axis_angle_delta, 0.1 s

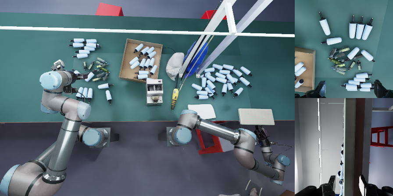R 73 -1065 13, 99 13 0, 0 0 -100, 46. L 378 381 409, 47 1 -88, -1 100 1, 87. Camera -5 1 1297, 26 -6 -96, -2 -100 6

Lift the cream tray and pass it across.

right position: 1.1 0.0 0.3; rotation: -0.63 0.51 -0.58 0.2; gripper: 4.6
